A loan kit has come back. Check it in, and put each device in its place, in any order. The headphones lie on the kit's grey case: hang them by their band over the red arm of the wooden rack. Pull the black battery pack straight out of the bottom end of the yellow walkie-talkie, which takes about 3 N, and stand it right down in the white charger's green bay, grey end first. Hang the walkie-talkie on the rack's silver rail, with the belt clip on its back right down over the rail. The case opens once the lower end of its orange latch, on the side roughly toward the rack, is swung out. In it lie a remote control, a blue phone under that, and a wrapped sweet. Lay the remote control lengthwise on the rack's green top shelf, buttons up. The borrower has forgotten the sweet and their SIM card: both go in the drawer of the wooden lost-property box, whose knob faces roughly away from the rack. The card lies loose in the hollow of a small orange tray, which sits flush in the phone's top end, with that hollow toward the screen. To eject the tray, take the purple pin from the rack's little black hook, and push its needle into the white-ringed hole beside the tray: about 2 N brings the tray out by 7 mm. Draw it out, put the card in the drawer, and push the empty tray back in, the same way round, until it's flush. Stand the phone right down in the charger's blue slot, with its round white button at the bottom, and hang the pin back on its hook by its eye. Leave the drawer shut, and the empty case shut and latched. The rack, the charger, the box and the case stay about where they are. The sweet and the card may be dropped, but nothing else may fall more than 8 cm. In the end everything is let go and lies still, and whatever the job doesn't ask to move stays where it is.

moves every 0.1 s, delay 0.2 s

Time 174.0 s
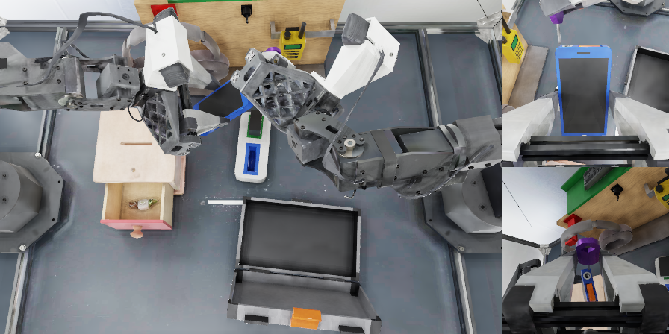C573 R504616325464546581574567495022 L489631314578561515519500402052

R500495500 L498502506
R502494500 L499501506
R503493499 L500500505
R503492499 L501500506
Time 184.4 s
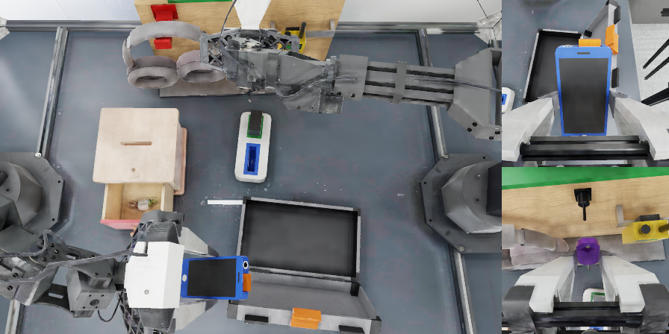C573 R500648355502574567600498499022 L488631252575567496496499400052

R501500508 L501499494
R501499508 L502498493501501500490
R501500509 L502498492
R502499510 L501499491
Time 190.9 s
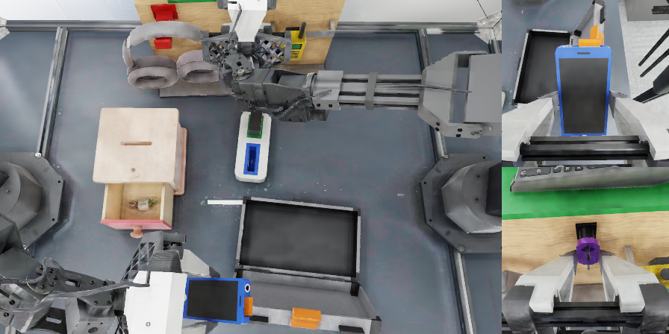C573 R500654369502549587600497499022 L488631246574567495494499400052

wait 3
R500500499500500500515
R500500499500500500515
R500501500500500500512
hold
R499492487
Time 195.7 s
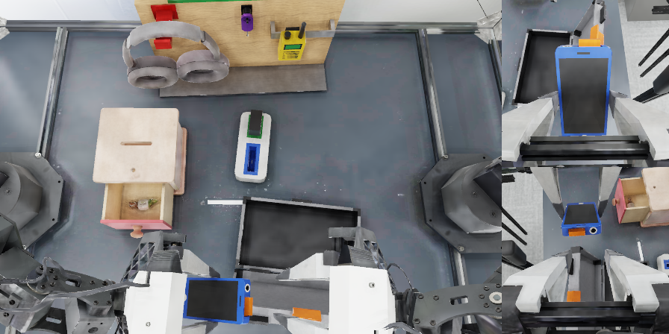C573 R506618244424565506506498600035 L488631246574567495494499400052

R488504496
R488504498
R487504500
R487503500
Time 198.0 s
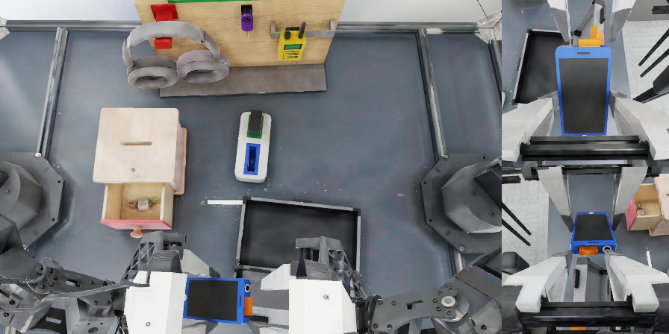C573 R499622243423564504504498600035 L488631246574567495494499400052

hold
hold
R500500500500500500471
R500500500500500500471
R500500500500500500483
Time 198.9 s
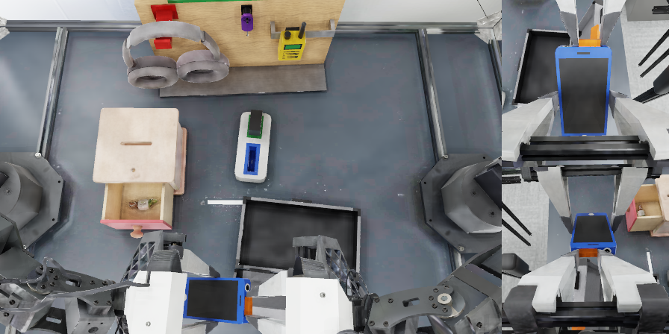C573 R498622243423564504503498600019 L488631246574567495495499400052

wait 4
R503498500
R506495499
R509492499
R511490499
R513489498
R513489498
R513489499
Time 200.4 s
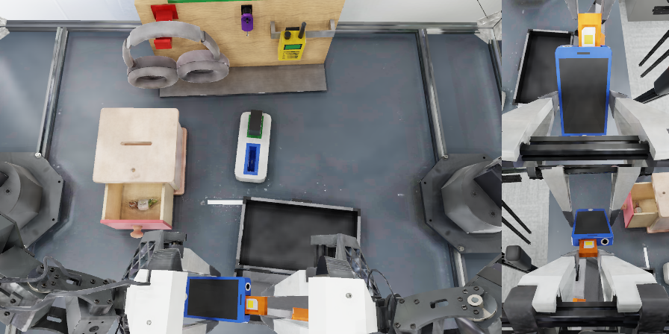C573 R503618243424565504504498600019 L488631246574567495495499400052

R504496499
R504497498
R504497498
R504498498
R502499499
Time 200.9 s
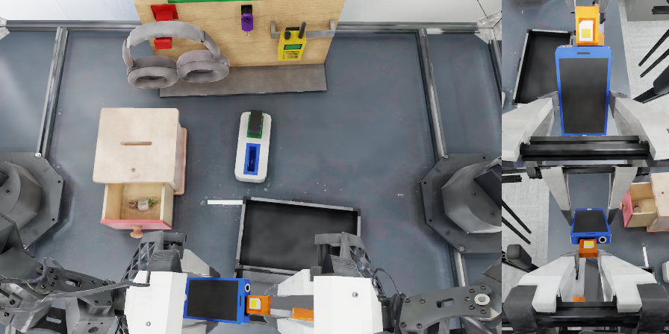C573 R504617243423564504504498600019 L488631246574567495494499400052

hold
hold
hold
R508495500
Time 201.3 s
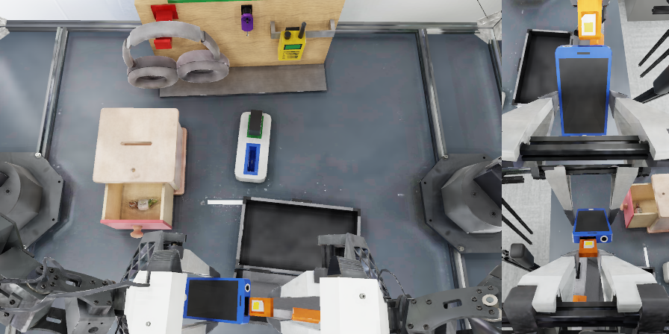C573 R504616243423564504503498600019 L488631246574567495494499400052

R516489499500501501490
R519499510499501500490
R517514521498502499490
R514524530497503498490
R508519525497503499490
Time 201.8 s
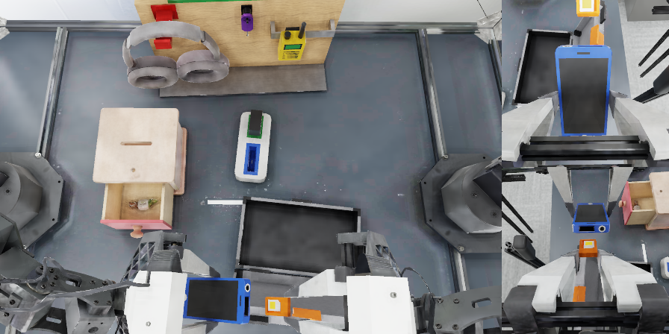C573 R511616245423564503503499600019 L488631246574567495494499400052

R506520525497503499490
R505524528496503498490
R506529533496504497490
R504522526497503498490
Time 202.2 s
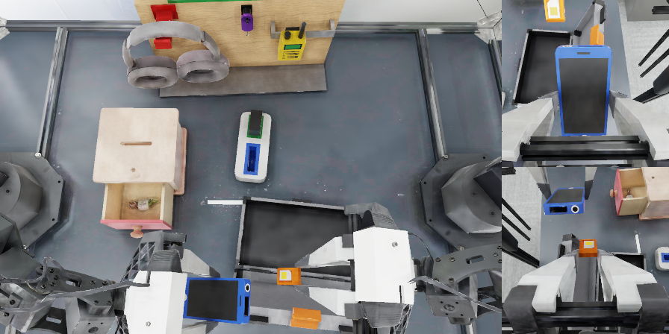C573 R514623254424565503506502600019 L488631246574567495494499400052

R497522524496503498490
R490526524495504497490
R486530530494506497490
R489525523495504497490
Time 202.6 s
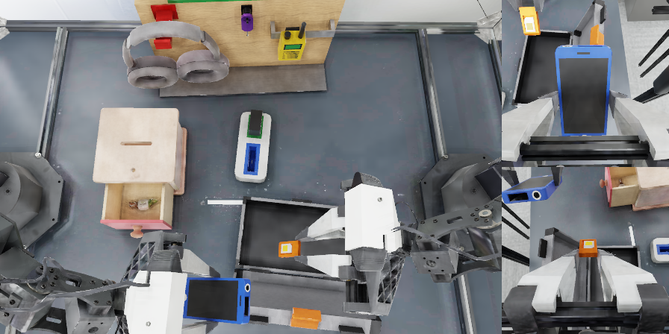C573 R513630263425566502509507599019 L488631246574567495494499400052

R484525520495504496490
R478526519493505496490
R473530523492506496490
R478521518494505498490
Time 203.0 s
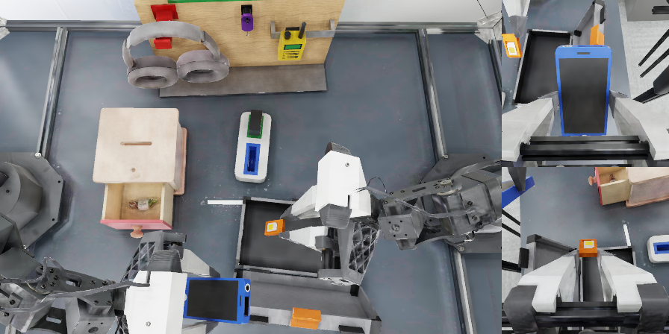C573 R508637270428569502514513598019 L488631246574567495494499400052

R476518517494505499490
R472519518493506499490
R468523522492507499490
R476516519494506499490
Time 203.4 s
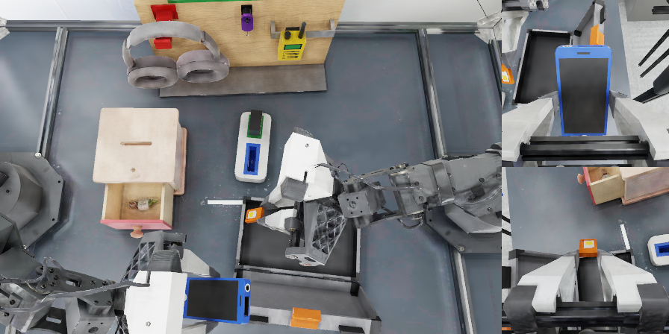C573 R501645276430571501520519596019 L488631246574567495494499400052

R476516518493506500490
R472518519492507500490
R468522523491508500490
R476516519494507500490
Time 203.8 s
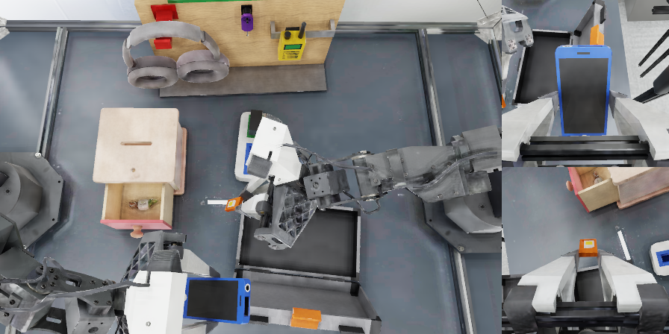C573 R493651281431572500527526593019 L488631246574567495494499400052

R473514517494507501490
R468515516493507501490
R463517519491509501490
R472512516493507501490
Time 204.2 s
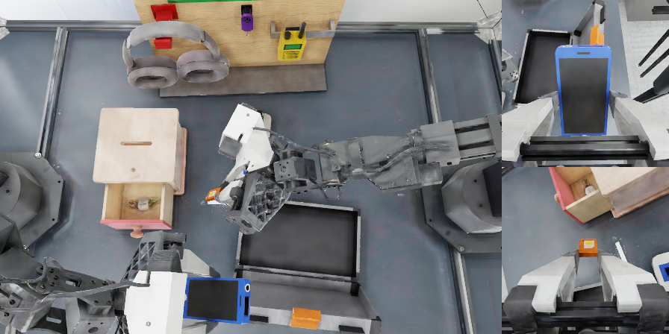C573 R484658286431573500534532589019 L488631246574567495494499400052

R469507510495506502490
R462504505495506502490
R456504504494507502490
R468502503495505501490
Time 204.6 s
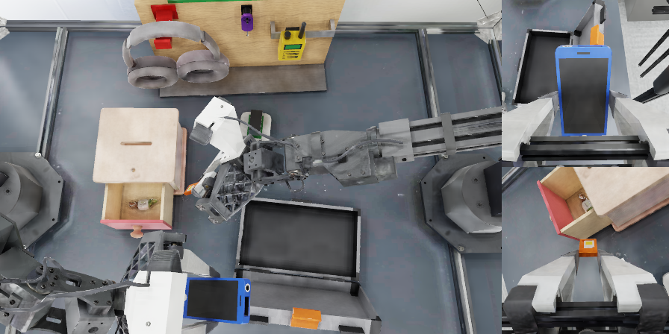C573 R473661290431572500540538583019 L488631246574567495494499400052

R468499499496505501490
R464495495496505502490
R459494491496505502490
R469495490497503501490
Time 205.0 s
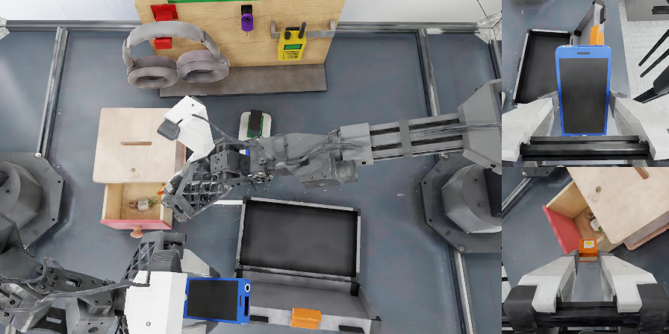C573 R461662290431572501545543578019 L488631246574567495494499400052

R474500492493508501490
R477504494489512502490
R482503496491509502490
R489506498490510502490
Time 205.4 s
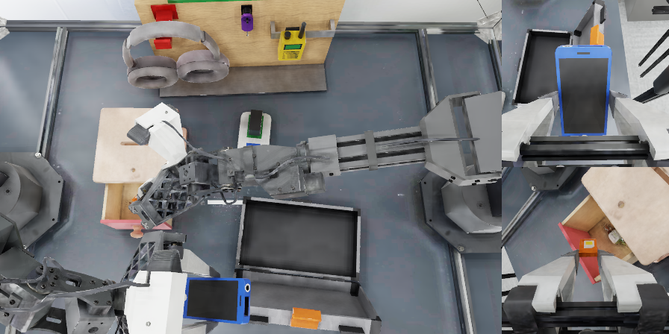C573 R452664286431572501553550568019 L488631246574567495494499400052

R493509499488512502490
R495507500490510502490
R496506500492508502490
R497507500492508502490
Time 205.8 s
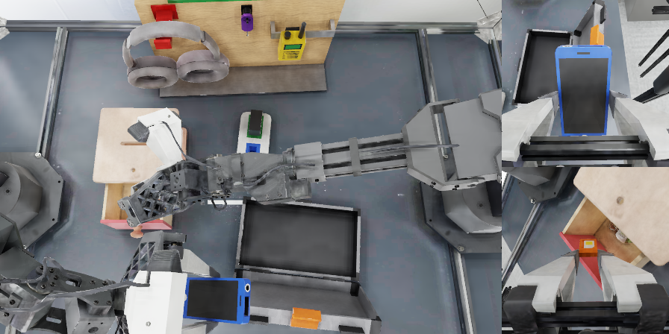C573 R450667286431572501560557555019 L488631246574567495494499400052

R498508499492508501490
R500510499492507500490
R500507499495504500490
R500507499492508501490
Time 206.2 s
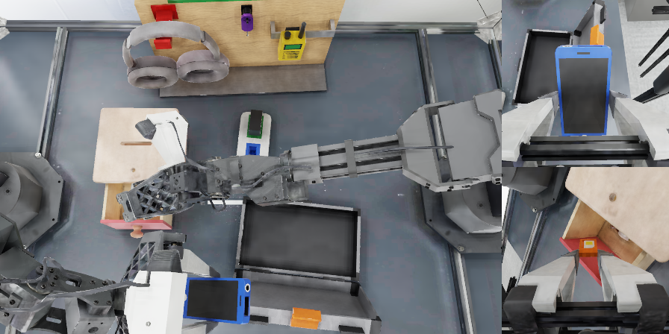C573 R449669286430571501565563544019 L488631246574567495494499400052

R499507500487513501490
R500507499484515501490
R500504499484515501490
R500503500484516500490
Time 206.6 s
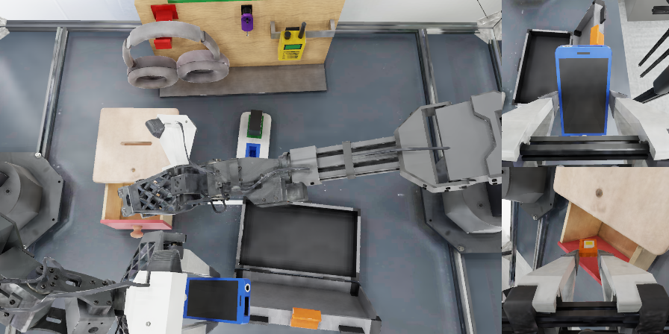C573 R449671286430571500569568525019 L488631246574567495494499400052

R500502500484516500490
R499501500484516501490
R498499500484516501490
R499499500484516501490
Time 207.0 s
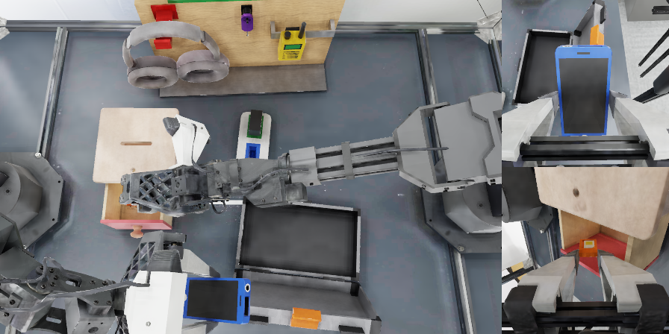C573 R449672286430571500571570496019 L488631246574567495494499400052

R499499500484516501490
R498498500484516501490
R498498500484516501490
R498498500484516501490
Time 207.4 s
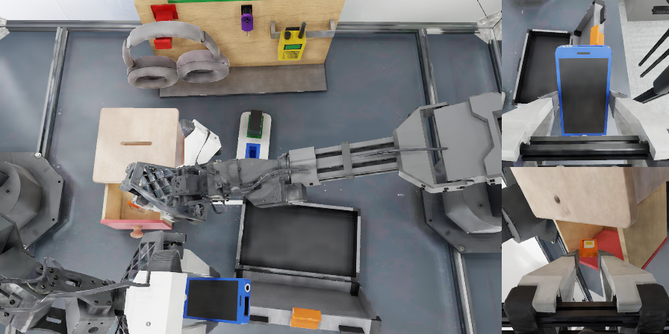C573 R450672286430572500568566468019 L488631246574567495494499400052

R497497500484516502490
R497496500490510502490
R497496500496504501490
R498497500
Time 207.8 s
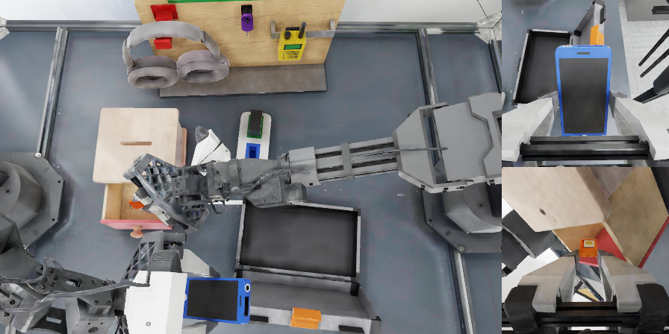C573 R450672286430572500560558444019 L488631246574567495494499400052

R497496500
R497497500
R497496500
R498498500
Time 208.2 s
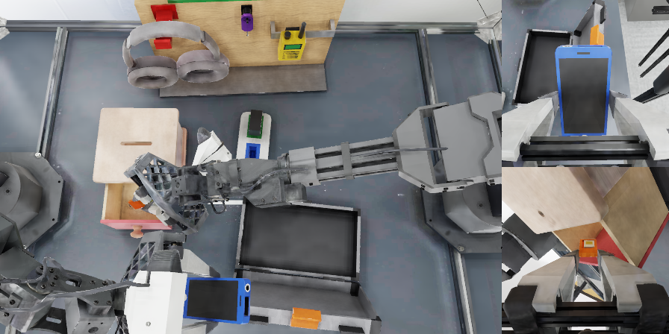C573 R450672287430572500560558444019 L488631246574567495494499400052

hold
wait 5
R500499501495505502490
R500499501490510503490
R501500502487513503490
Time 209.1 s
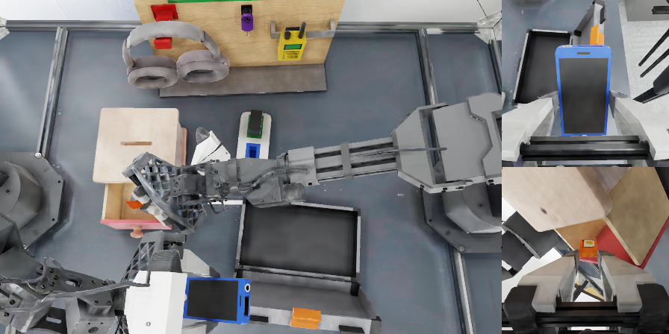C573 R449671286429570499556556439019 L488631246574567495494499400052

R503500502486514502490
R503499503486514502490
R503498503486514503490
R503497503486514503490
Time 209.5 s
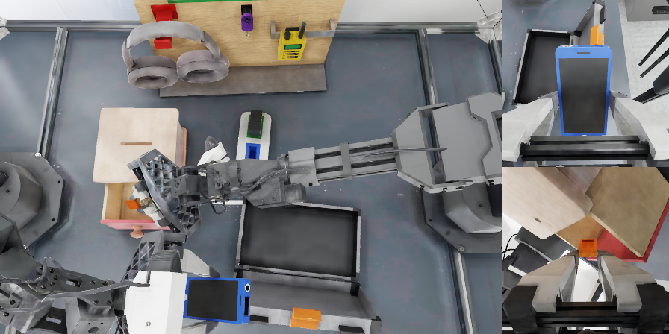C573 R449672286428569499544546423019 L488631246574567495494499400052

R502496502486513503490
R502495502486513502490
R502494503486514502490
R502494503491509501490
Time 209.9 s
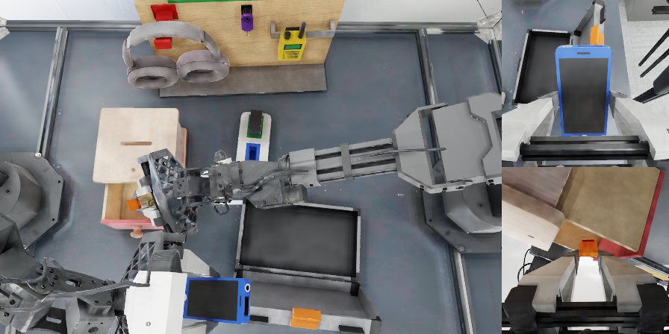C573 R449673286426568499527528408019 L488631246574567495494499400052

R502494503496504501490
R502494503
R502494503
R502494503
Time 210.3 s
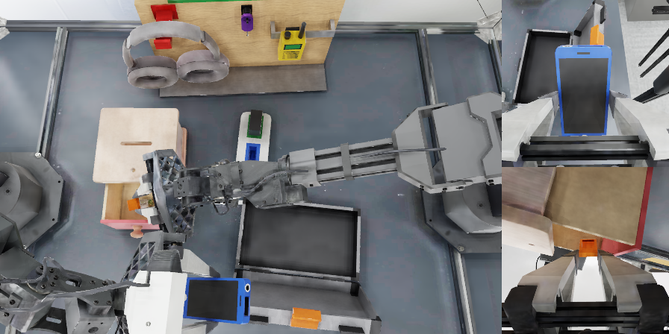C573 R449673286426567499523524405019 L488631246574567495494499400052

R502494503
R502493503
R501495502
R501497502
hold
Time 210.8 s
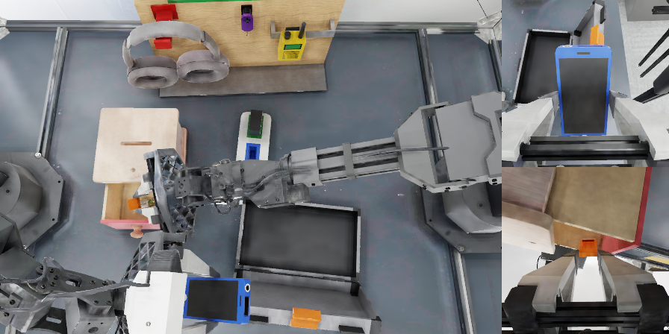C573 R450672286426567499522523405019 L488631246574567495494499400052

hold
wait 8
R499490500507494500490
R499481500512489499490
R500472500516486499490
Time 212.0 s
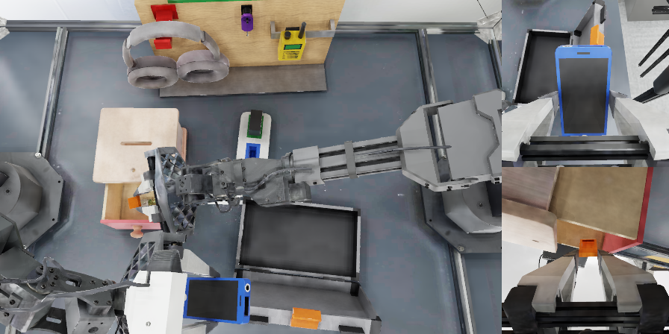C573 R450672287426567499524525406019 L488631246574567495494499400052

R501467499516485500490
R512469495516485500490
R523471491516485500490
R533479488516486500490
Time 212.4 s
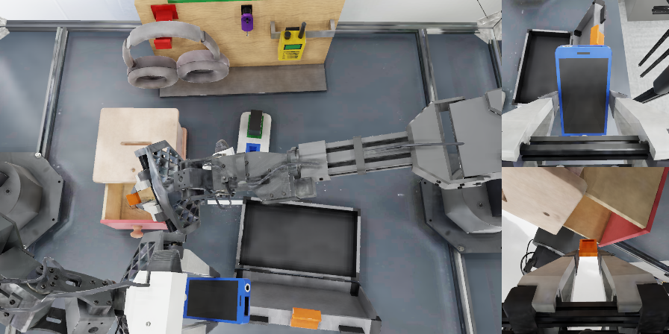C573 R453661287427568500541544420019 L488631246574567495494499400052

R537486484515487499490
R536491483513488499490
R535491482514486499490
R535490483516485499490
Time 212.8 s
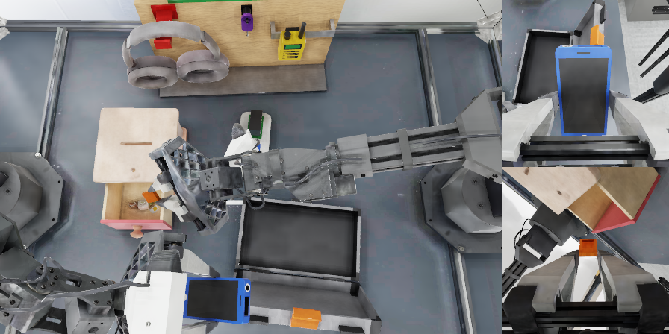C573 R464655285426568501549555433019 L488631246574567495494499400052

R525495485512489499490
R522494484513488499490
R524493483515486498490
R526491482518484498490
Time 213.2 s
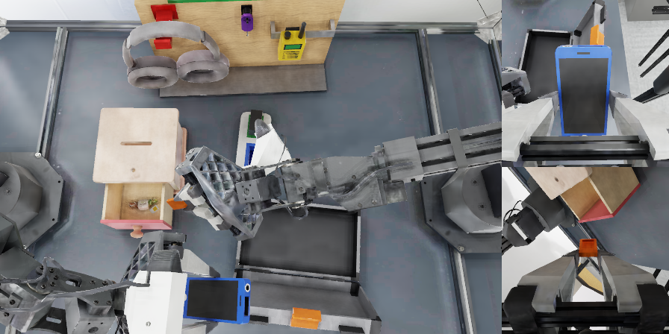C573 R475650281426567502558565451019 L488631246574567495494499400052

R526491481519483497490
R523492481519483497490
R522492482519484497490
R520492482519484498490
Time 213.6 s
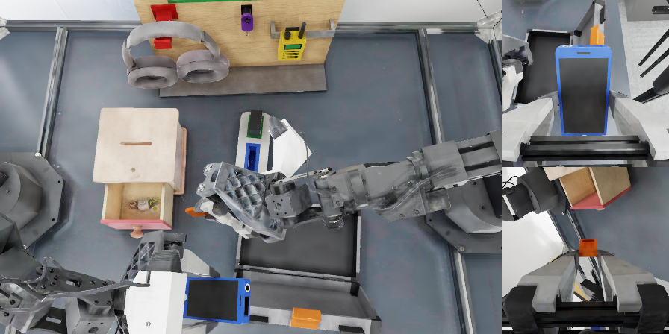C573 R483645276426567502564572474019 L488631246574567495494499400052

R520493481519484497490
R519492482519484497490
R519492482519484497490
R519493482519483497490
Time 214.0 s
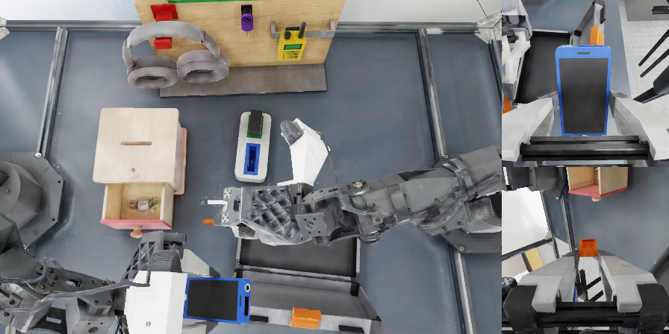C573 R491639271425566503567575501019 L488631246574567495494499400052

R518493482519484497490
R518493482519484497490
R518494482520484497490
R518494482520484497490
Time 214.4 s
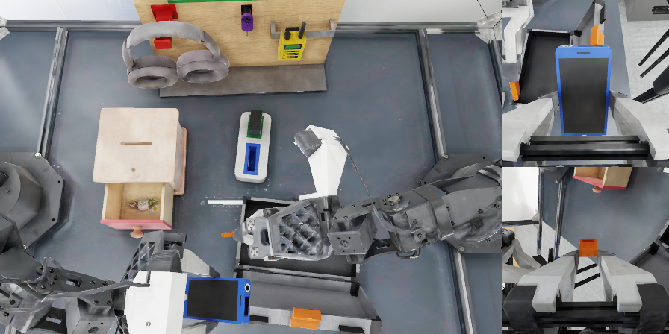C573 R498633266425566504564571529019 L488631246574567495494499400052

R518494482520484497490
R518494482519484497490
R517493482519484497490
R517494483520484497490
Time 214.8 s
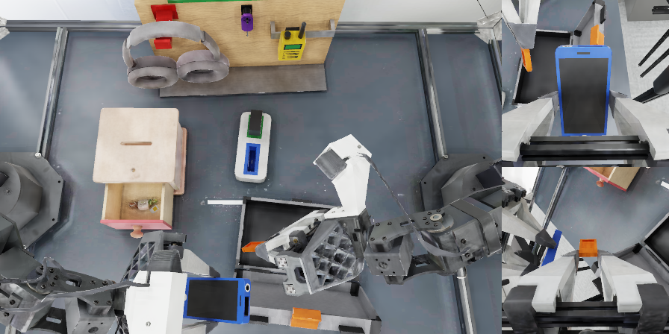C573 R505628261424565504556562555019 L488631246574567495494499400052

R516493482520484497490
R514492482520484498490
R512491481519485498490
R509488481519485499490
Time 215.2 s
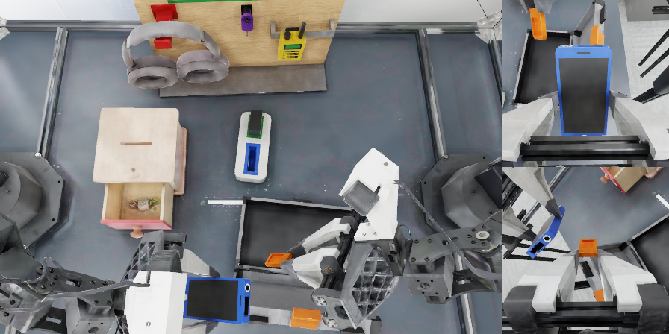C573 R512624256424565504544546577019 L488631246574567495494499400052

R507487481519484499490
R503487481519484498490
R499487481519485498490
R491488481519485499490
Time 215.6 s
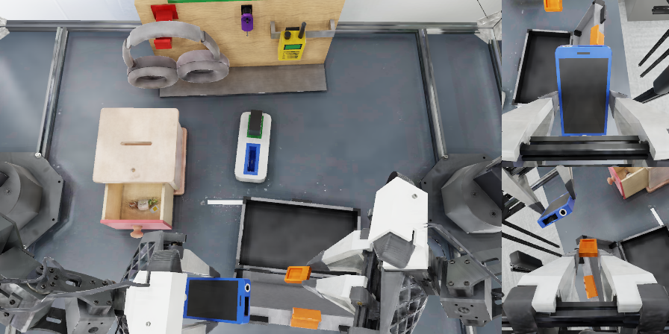C573 R516618251424564504529528592019 L488631246574567495494499400052

R485490480519485498490
R478497482517487498490
R476502484514490498490
R476506487511492498490
